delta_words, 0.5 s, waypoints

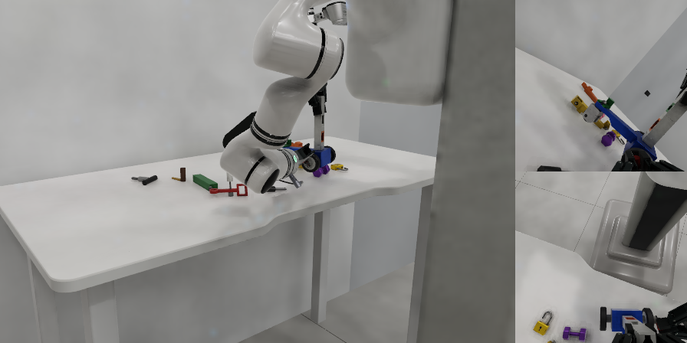R 142 130 1058, 21 97 -12, -52 0 -85, 18. L 100 235 1004, 34 17 93, 74 -65 -15, 10. Camera 318, 0 26 97, 100 0 0

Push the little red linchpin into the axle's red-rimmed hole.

R right 1 tipaway 0 close 18 L right 1 down 1 tipaway 0 close 10
